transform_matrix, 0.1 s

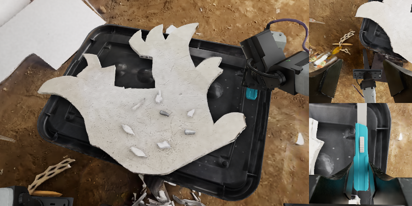R 384 -246 70, 61 -17 -77, -25 -97 2, 30. L 278 447 302, 47 -1 -88, 0 -100 1, 87. Camera -1 0 709, 44 8 -90, 3 -100 -8
right matrix: 0.753 -0.245 0.610 0.384 -0.177 -0.969 -0.172 -0.246 0.634 0.022 -0.773 0.070; gripper: 0.030
left matrix: 0.884 0.002 0.467 0.278 0.006 -1.000 -0.007 0.447 0.467 0.009 -0.884 0.302; gripper: 0.087

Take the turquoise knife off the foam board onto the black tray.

right matrix: 0.735 -0.278 0.619 0.388 -0.189 -0.960 -0.206 -0.252 0.651 0.034 -0.758 0.039; gripper: 0.000
